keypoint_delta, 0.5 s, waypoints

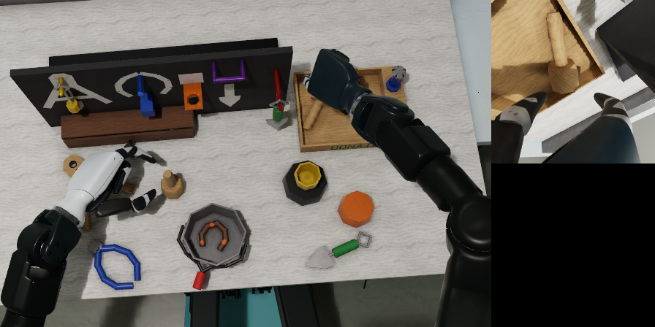R 149 1137 518, -2 88 47, -85 -26 46, 57, tips -5 54 202, 1 123 199, -12 80 139, -35 88 135, -57 99 133. L -169 1122 332, 87 49 3, -3 -1 100, 48, tips -17 72 180, -7 172 173, 5 111 123, 28 117 119, 51 127 115. Camera 1231, 0 95 30, 100 0 0

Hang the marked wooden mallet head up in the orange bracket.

R501502499506501497495498503t500500500i500500500 L504501505500502492499502501
